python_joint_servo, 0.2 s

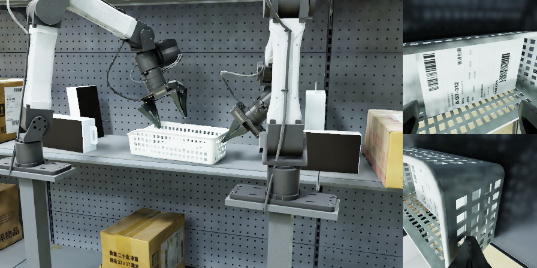R joints 15 95 48 -31 -46 19, 255 -115 65, -4 74 -67, 1 -67 -74, 0. L joints -35 99 73 -49 20 -34, 270 54 107, 1 -41 -91, -6 -91 41, 88. Camera -785 -437 305, 92 35 -21, 35 -94 0
right.servo_j([0.264, 1.660, 0.844, -0.534, -0.806, 0.335])
right.gripper.move(0.000)
left.servo_j([-0.604, 1.728, 1.273, -0.856, 0.342, -0.591])
left.gripper.move(0.088)

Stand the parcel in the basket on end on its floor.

left.servo_j([-0.598, 1.778, 1.240, -0.819, 0.322, -0.571])
